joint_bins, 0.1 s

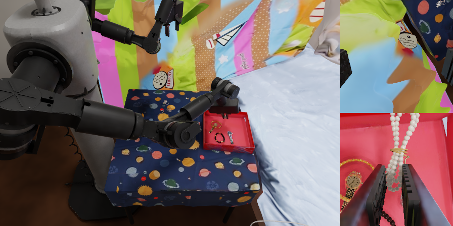R joints -31 97 41 -42 34 67 -32, 691 -19 79, 36 21 -91, 88 -39 27, 13. L joints 16 108 63 85 -121 142 87, 457 395 359, 0 2 -100, -69 -72 -2, 80. Camera 323 -766 866, 7 71 -70, 99 -10 0

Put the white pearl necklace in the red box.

128 128 128 127 128 128 128 0 128 128 128 128 128 128 128 255
